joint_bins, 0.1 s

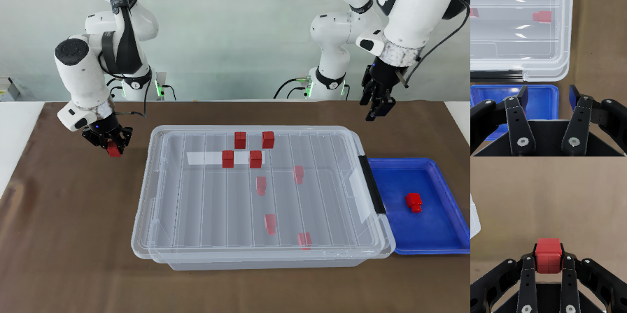R joints 7 -9 -3 -134 -2 126 7, 482 -371 137, 0 -2 -100, 0 -100 2, 31. L joints -4 -15 -7 -115 -2 102 83, 482 335 304, 0 0 -100, -100 0 0, 57. Camera 1062 -44 886, -59 4 -80, 2 100 3

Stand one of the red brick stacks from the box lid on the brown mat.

127 133 127 125 128 136 126 1 128 128 128 128 128 128 128 164
